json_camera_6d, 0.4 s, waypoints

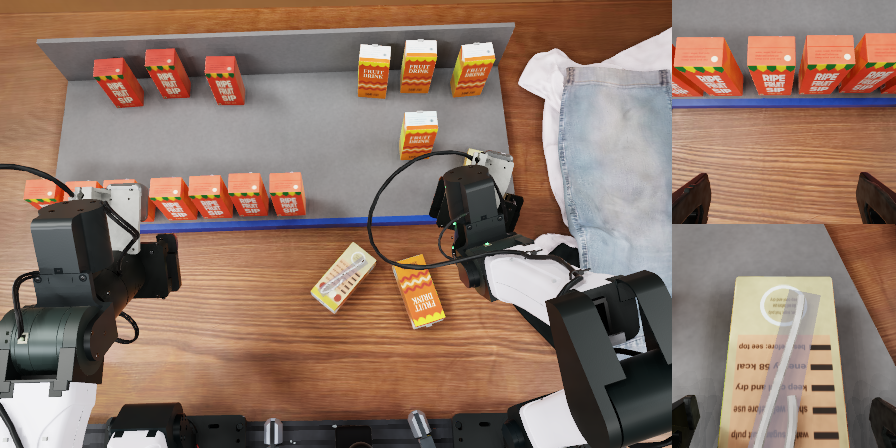R 221 -51 914, 20 -44 88, 96 26 -10, 75. L -239 27 721, 1 -30 95, 100 -3 -2, 69. Camera 901, -2 -31 -95
{"right": {"position": [0.221, -0.051, 0.914], "rotation": [0.184, -0.861, -0.474, 0.962, 0.258, -0.096], "gripper": 0.075}, "left": {"position": [-0.239, 0.027, 0.721], "rotation": [-0.032, -0.953, -0.301, 0.999, -0.027, -0.018], "gripper": 0.069}}

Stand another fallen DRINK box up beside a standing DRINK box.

{"right": {"position": [0.222, -0.054, 0.921], "rotation": [0.173, -0.872, -0.458, 0.966, 0.241, -0.094], "gripper": 0.059}, "left": {"position": [-0.239, 0.027, 0.721], "rotation": [-0.032, -0.953, -0.303, 0.999, -0.027, -0.018], "gripper": 0.069}}
